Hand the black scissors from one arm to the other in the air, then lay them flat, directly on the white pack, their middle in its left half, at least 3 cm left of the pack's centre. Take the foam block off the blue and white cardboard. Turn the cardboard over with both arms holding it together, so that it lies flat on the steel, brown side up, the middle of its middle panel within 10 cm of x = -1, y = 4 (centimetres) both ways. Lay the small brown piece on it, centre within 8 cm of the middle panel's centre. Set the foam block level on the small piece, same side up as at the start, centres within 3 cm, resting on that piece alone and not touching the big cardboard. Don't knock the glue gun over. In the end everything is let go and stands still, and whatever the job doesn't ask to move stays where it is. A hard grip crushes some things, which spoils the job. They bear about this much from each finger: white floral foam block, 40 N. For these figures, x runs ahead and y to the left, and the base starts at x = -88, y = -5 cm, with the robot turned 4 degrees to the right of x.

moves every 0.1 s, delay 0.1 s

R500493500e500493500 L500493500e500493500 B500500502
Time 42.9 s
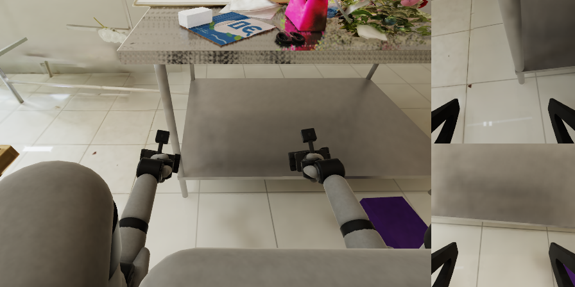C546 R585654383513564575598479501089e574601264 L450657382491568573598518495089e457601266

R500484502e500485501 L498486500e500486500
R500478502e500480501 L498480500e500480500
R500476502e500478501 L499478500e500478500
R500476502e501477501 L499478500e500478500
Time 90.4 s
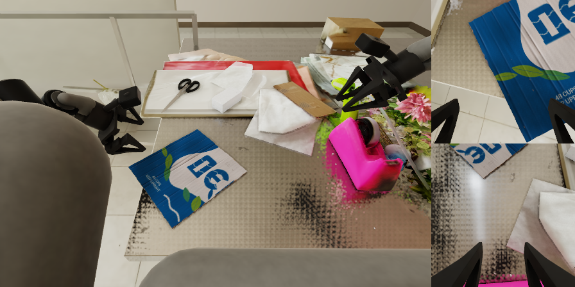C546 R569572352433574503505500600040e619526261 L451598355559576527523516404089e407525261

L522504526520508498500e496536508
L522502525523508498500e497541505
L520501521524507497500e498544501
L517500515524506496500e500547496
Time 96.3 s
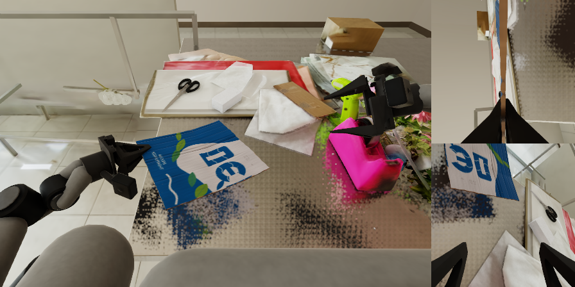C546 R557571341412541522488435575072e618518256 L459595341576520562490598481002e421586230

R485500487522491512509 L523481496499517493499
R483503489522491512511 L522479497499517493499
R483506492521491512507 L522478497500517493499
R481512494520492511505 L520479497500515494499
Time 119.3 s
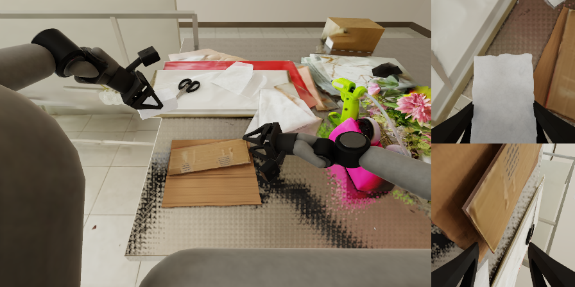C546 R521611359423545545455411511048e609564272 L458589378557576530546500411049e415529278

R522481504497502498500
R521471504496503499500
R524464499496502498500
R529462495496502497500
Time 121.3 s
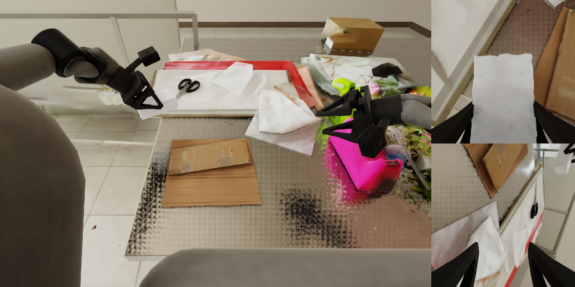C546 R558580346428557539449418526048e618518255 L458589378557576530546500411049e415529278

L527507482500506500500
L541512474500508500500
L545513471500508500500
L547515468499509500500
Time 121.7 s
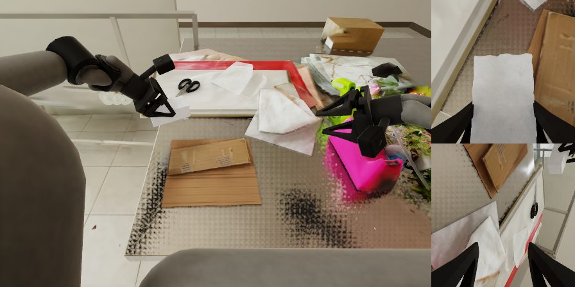C546 R558580346428557539449418527048e618518255 L470591371559577525538501408049e414529277

L548515467499509499500
L545516470499508500500
L544516472499507500500e501517506
L534516480500506500500e502519506
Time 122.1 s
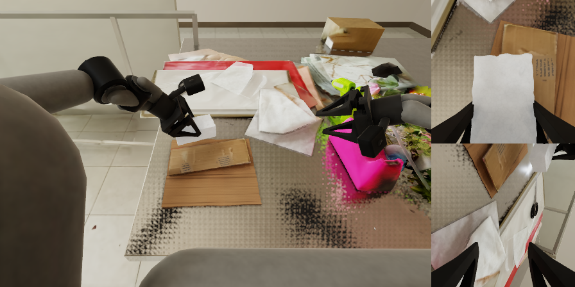C546 R558580346428557539449418527048e618518255 L488597358562576517527500404049e414531277

L525517485500504500500
L511517494
L506518497
L503517500
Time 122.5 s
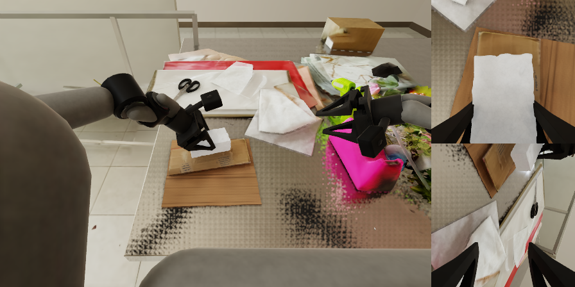C546 R558580346428557539449418527048e618518255 L496603353563576514522500403049e415536279

L502517500
L501515500
L502513500
L502508501500501500536
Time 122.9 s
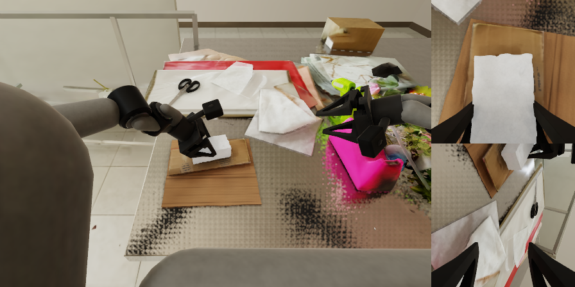C546 R558580346428557539449418527048e618518255 L496609352563576514522500403049e416540280

L501504501500500500536
L502500500500500500525
L502500500500500500507
hold
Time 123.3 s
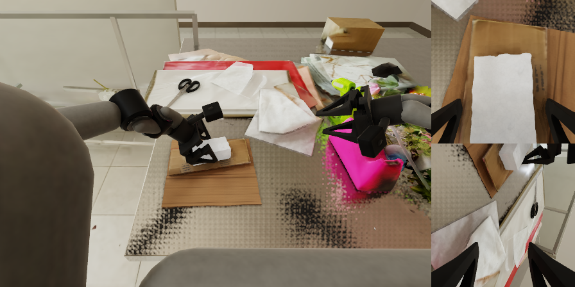C546 R558580346428557539449418527048e618518255 L496611353563577514522500403084e416541280

hold
hold
hold
hold
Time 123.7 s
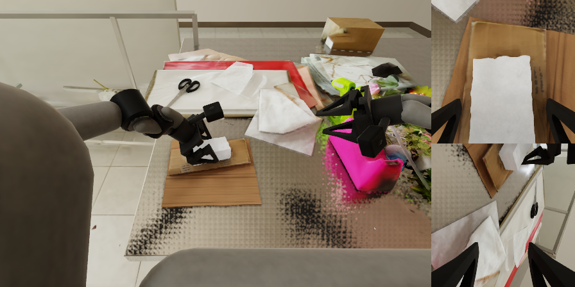C546 R558580346428557539449418527048e618518255 L497611352563576514522500402084e416540280

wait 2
L497489499
L494479499
L484469502500498500500
L477463507500496500500
L466462515500493501500
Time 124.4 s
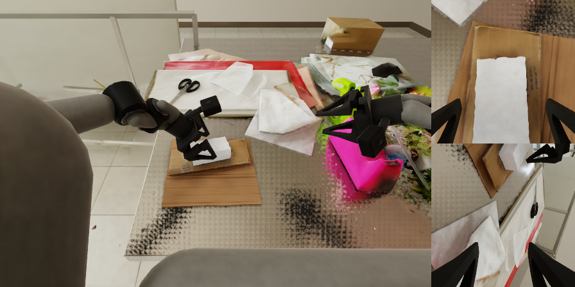C546 R558580346428557539449418527048e618518255 L494604353563576515523500403084e415536278

L461464517500491500500
L457466521500489500500
L453469523500487501500
L459472521500488501500
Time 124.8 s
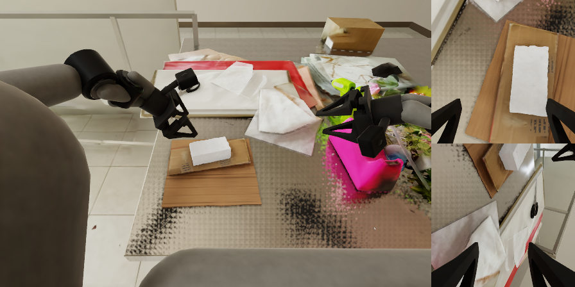C546 R558580346428557539449418527048e618518255 L480591360561576523535500406084e412528274

L465475517500491500500e497492493
L480485509499495499500e497497496
L492494501
L500504494
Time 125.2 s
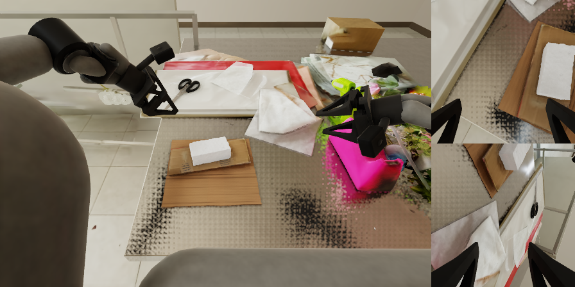C546 R558580346428557539449418527048e618518255 L469582368557576531545503411084e412525272

L500499497
L499498498
L499498498
L499498499
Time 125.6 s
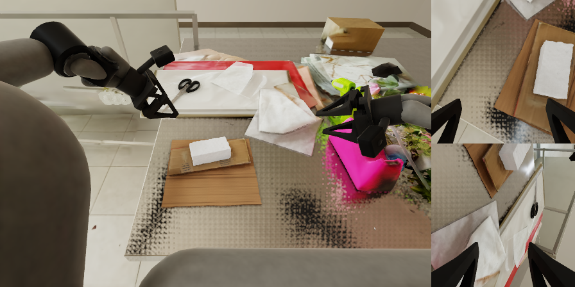C546 R558580346428557539449418527048e618518255 L469583367558576530545501411084e412525272

L499498499
L499498500
hold
hold
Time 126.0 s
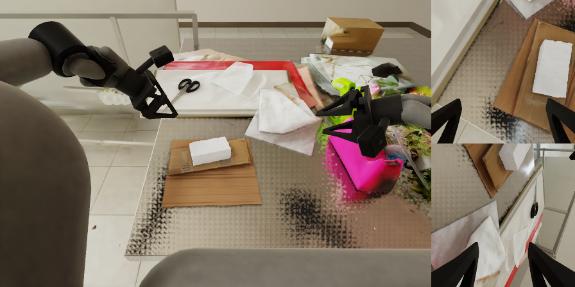C546 R558580346428557539449418527048e618518255 L469583366558576530545500411084e411525271

hold
hold
hold
hold
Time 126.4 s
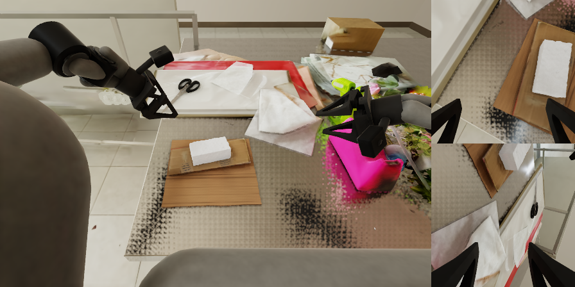C546 R558580346428557539449418527048e618518255 L469583366558576529545500411084e411525271

hold
hold
hold
hold
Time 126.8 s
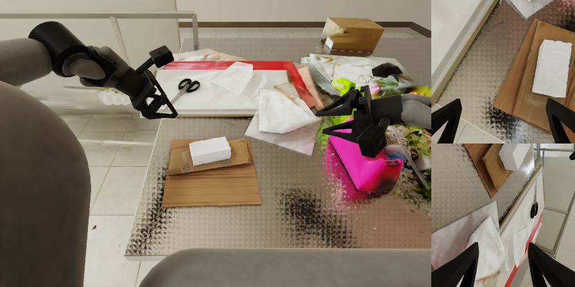C546 R558580346428557539449418527048e618518255 L469583366558576529545500411084e411525271

hold
hold
hold
hold
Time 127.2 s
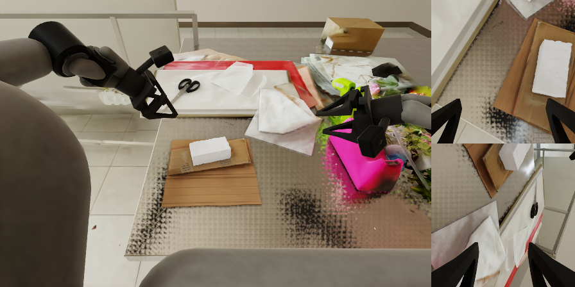C546 R558580346428557539449418527048e618518255 L469583366558576529545500411084e411525271

done
